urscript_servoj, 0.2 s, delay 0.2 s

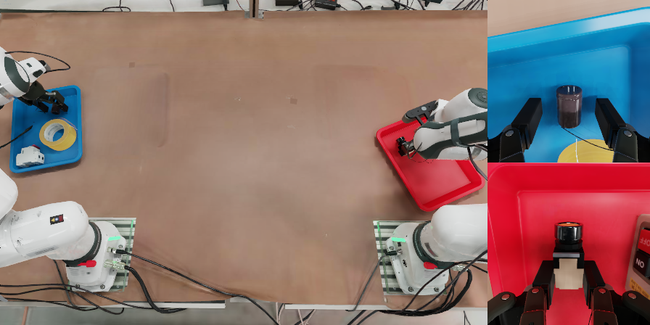R joints -11 -1 4 -168 -3 168 -26, 328 -561 27, 1 0 -100, 39 -92 0, 30. L joints 18 28 9 -122 -9 149 31, 510 785 20, 0 1 -100, 3 -100 -1, 64. Camera -51 21 1033, 31 2 -95, 0 -100 -2
servoj([-0.1993, -0.0191, 0.0758, -2.9348, -0.0589, 2.9253, -0.4580]) # right
rq_move(163) # right
servoj([0.3162, 0.4951, 0.1543, -2.1300, -0.1576, 2.6052, 0.5388]) # left
rq_move(58) # left

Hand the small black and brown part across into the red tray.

servoj([-0.1991, -0.0221, 0.0762, -2.9409, -0.0575, 2.9290, -0.4609]) # right
rq_move(255) # right
servoj([0.3162, 0.4933, 0.1545, -2.1262, -0.1576, 2.5993, 0.5404]) # left
rq_move(60) # left
